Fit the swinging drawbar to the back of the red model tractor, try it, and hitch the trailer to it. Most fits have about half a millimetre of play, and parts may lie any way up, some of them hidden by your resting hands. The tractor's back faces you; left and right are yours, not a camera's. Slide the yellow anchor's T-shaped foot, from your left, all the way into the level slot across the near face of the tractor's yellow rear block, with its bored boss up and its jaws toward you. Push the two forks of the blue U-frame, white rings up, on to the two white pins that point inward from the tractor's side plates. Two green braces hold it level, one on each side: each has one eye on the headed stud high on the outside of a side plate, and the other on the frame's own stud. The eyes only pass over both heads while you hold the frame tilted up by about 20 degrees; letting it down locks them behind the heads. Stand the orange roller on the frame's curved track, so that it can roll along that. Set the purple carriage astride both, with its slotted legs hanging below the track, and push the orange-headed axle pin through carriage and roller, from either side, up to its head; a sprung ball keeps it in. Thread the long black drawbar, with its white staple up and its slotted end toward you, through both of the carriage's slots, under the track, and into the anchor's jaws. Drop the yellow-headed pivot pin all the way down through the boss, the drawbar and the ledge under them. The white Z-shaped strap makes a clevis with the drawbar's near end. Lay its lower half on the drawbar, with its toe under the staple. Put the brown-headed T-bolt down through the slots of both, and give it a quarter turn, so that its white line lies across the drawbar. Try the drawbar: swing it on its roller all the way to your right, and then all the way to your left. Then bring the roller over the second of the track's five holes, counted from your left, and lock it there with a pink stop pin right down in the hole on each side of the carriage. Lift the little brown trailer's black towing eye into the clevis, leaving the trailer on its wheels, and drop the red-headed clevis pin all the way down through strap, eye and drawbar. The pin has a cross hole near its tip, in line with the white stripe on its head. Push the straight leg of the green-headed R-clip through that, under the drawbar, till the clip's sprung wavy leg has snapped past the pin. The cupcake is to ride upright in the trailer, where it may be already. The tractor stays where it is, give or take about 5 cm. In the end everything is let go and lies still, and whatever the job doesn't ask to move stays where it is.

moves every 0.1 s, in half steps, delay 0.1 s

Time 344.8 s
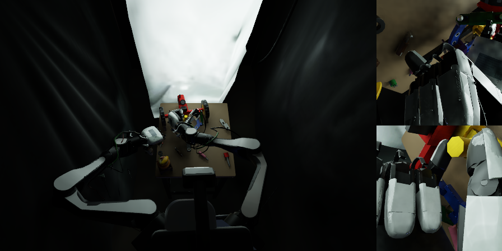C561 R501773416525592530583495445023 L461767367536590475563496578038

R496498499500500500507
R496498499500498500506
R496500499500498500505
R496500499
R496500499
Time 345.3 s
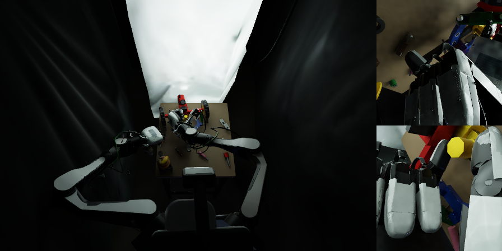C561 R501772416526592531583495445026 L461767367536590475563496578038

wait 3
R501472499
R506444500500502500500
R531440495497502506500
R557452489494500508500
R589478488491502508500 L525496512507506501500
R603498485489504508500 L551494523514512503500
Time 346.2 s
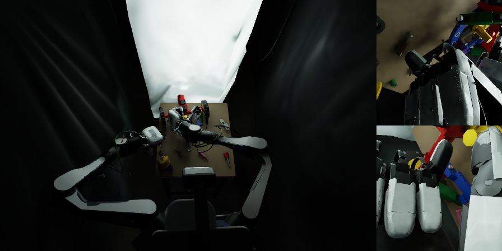C561 R503763412519594527586497450026 L461767367535591476563496577038

R606502486489506508500 L570490529518516502500
R579502492493506504500 L555494516510512499500
R575502491494506503500 L554494518510512502500
R579502484493506507500 L555494525514512506500
R588504478490508510500 L565490532520512506500
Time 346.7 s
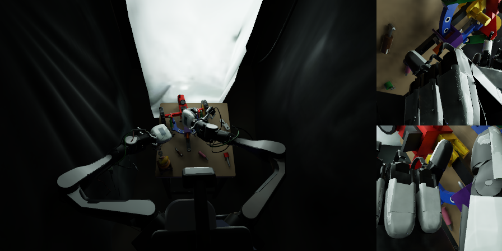C561 R518764409512597520586499449026 L472766373529594484571490570038

R603502483491512508500 L573492526520514503500
R606502483493512507500 L575496525518514504500
R605502481493512507500 L570498523518512504500
R599502478493514507500 L569498528520512506500
R598500480494514508500 L569500528517510506500
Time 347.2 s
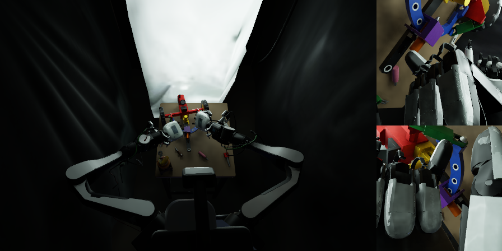C561 R539765403504599511582503443026 L488765381522598499578483560038

R599502478493514507500 L569500528517510506500
R599502478494516506500 L568502529518510507500
R599502478494518506500 L569502525517510509500
R598502477496516504500 L570502523517508509500
R596502476496516504500 L572502522515508510496
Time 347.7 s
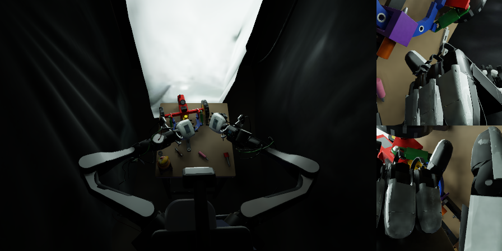C561 R557766398497600507576506436026 L501765388514598514584481551038

R598502474496518504500 L573500523514508511500
R596500476494518503500 L575502522513508510500
R596500476496518501500 L575502522511506511500
R596500476497518497500 L573502523514506514500
R595500477497518497500 L575500522513506513500
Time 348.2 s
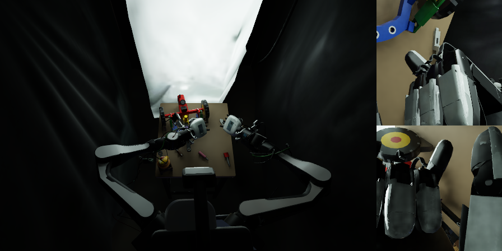C561 R573767393494600504569507428026 L513765395504597525588485546038

R594500475497518497500 L573502521513506516500
R595500477497518494500 L571504521511504514500
R595500477496518493500 L571504521511504514500
R568498484497514494500 L551504512507504510500
R568496484497512491500 L552510510508502511500
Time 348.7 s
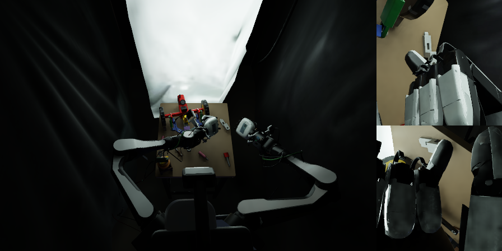C561 R590767388495600501560504420026 L527765400493593535591492541038

R575498480497512491500 L555516516510502516500
R587500474496514490500 L556520523513500519500
R567498482497512489500 L568528518513498519500
R535494493499506493500 L569532516514498517500
R511496497 L564532511513498516500
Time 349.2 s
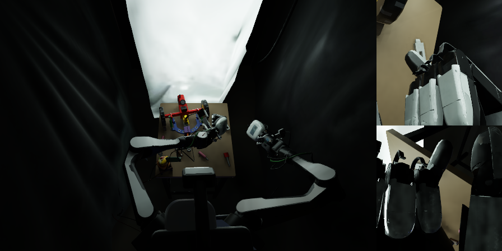C561 R603767385500600500554500416026 L537769407479587545590500543038

R509498497 L544522502506500509500
R507498496 L535518502504498507500
R507498499 L531516506507498507500
R506500497 L524516510507496507500
R504500499 L521516504504496507500
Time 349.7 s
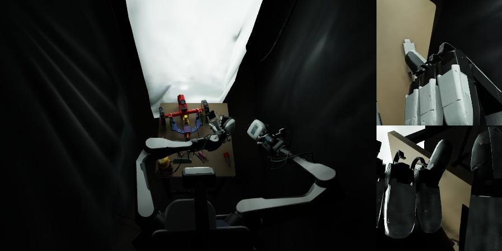C561 R603767385500600500554500416026 L544772409472582550589503545038

L520512503503496506500
L521510502504498504500
L520510503504498504500
L517512503504498504500
L514512503
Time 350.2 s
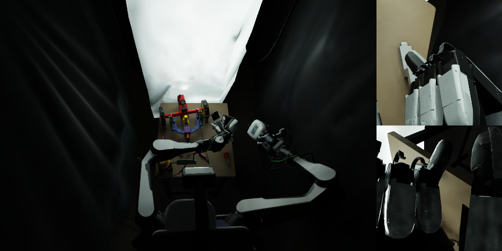C561 R603767385500600500554500416026 L548774410467579552588505547038

L508508500
L504504499
hold
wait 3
L524516504
L547530510
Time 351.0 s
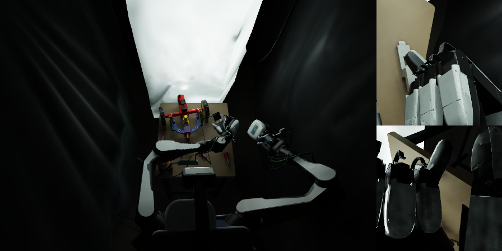C561 R603767385501600500554500416026 L550776411466578552588505548038

L544528505
L545528498
L542526500499502501500
L538526505
L527518502
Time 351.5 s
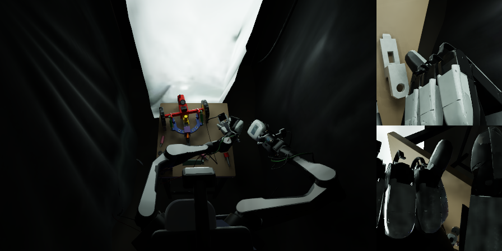C561 R603767385501600500554500416026 L558782413466578552587506548038

L520518497
L511520497
L506520497
L504520499
L504514499
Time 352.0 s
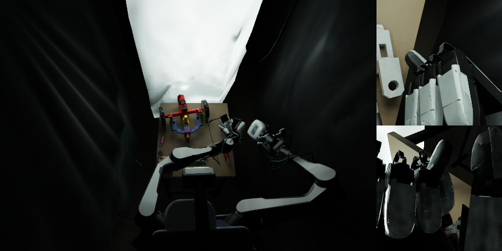C561 R603767385501600500554500416026 L560786413466578552588506548038

L504514499
L503514500
L501514499
L501510499
L501504499
